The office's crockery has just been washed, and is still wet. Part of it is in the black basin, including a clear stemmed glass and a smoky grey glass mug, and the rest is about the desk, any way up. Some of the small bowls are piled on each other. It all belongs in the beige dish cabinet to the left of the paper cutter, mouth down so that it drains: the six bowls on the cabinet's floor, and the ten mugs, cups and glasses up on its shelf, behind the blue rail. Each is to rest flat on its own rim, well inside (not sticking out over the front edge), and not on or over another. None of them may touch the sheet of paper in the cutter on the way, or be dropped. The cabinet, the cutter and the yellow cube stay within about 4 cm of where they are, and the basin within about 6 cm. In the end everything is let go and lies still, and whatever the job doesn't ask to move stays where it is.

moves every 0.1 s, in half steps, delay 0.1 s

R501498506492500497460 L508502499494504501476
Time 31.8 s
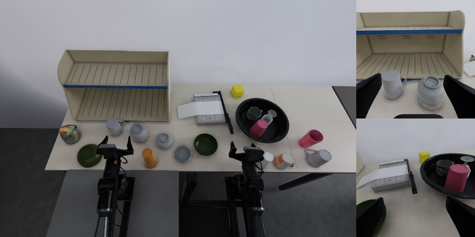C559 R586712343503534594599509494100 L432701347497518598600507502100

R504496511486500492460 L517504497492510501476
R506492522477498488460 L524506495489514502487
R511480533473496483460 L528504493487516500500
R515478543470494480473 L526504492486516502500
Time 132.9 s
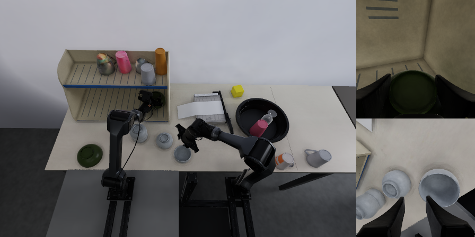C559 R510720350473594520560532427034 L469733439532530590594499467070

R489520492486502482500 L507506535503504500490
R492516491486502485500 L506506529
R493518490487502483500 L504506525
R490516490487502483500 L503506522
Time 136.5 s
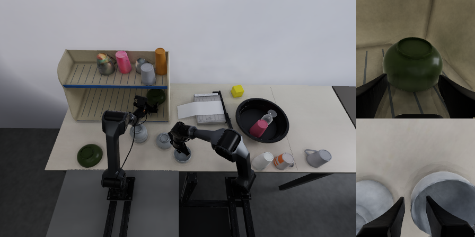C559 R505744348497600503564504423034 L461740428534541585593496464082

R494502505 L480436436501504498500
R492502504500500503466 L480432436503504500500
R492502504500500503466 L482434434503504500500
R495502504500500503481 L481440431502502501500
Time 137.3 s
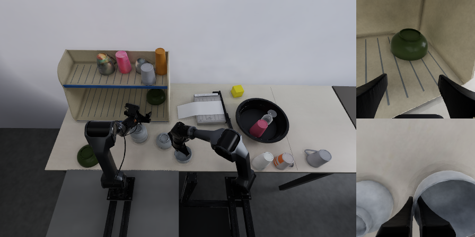C559 R504745349497600503564504423006 L454729403535549580592495462082

R495458504 L482448430503500502500
R496438502 L483450428505500504500
R500420500 L483452428505500504500
R502436497 L487454433506498505500
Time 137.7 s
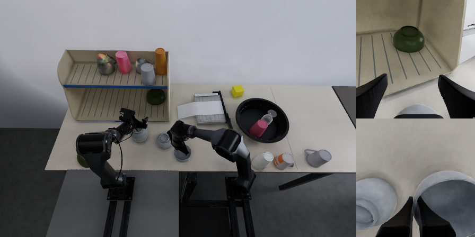C559 R503742349496600504564505423006 L451724391534551579593496463082

R504460498 L488458442508498503500
R504478498 L490464453508498503500
R504484498 L495470474509500502500
R504486498 L498472479509500502500
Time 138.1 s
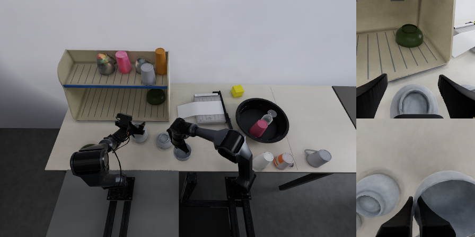C559 R503736349496600504564506423006 L448720380531552580593498465082

R503486500 L499474482509500502500
R501486498 L497474480509500502500
R500490500 L497476483509500502500
R500494500 L498476486509500502500
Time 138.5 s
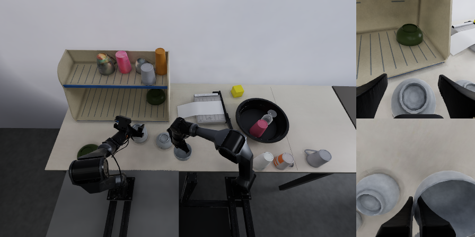C559 R504734349496600504564506423006 L447719376530552580594500465082

L500476487507500500500
L500476487508498499500
L501478488508500499500
L502480494507500500500
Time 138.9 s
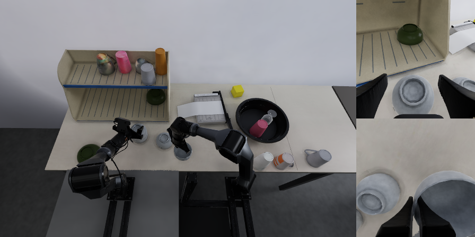C559 R504734349496600504564506423006 L446718373529551581594501466082

L502480501507500500500
L502480504507500500500
L502480504508502499500
L504480505508502499500
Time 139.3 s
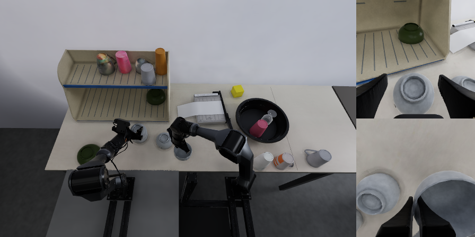C559 R504734349496600504564506423006 L446718372528552581594502467082

L506480505508502499500
L506482505508502499500
L504486505507502498500
L503490502
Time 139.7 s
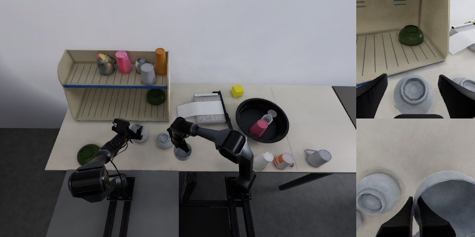C559 R504734349496600504564506423006 L446716372528550582594502467082

L502494501
hold
hold
hold
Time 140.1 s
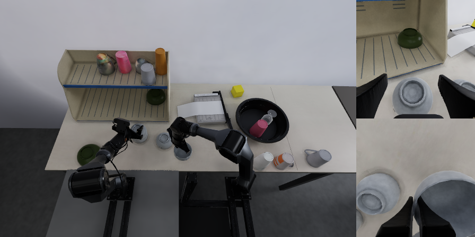C559 R504734349496600504564506423006 L447715372529548583594502466082

L505518504498502499500
L510536510497504498500
L510552513
L507556515496502499500
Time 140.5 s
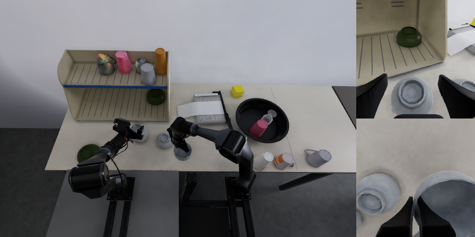C559 R504734349496600504564506423006 L447718373531549582594501465082

L505552514
L503548512
L503540510497498500500
L502536507
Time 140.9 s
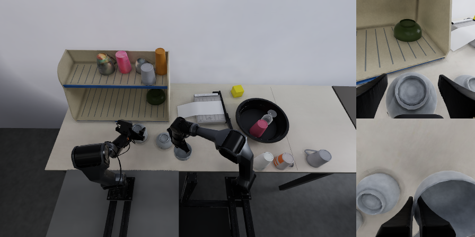C559 R504734349496600504564506423006 L448726375532550581593500464082

L501530506
L500526503
L502516501
L501512498
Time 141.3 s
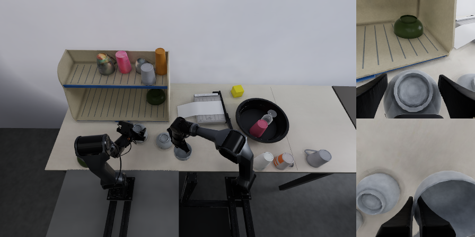C559 R504734349496600504564506423006 L448730377531550581594500465082

L502508497
L502508497
L502508497496500502460
L502508497496500502460
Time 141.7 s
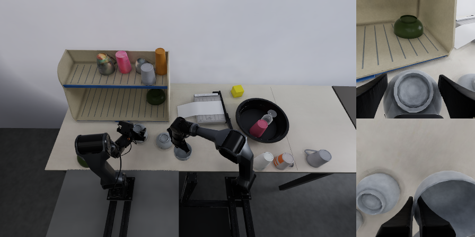C559 R504734349496600504564506423006 L448730377531550581593500464075

L500508497496500502460
L500506497497500500460
L500506497497500500460
L500506497497500500460
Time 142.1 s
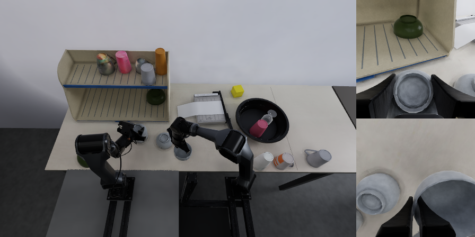C559 R504734349496600504564506423006 L449730377531550581593500465055

L500492497
L500480500500502500490
L500466500
L502452504506500499490
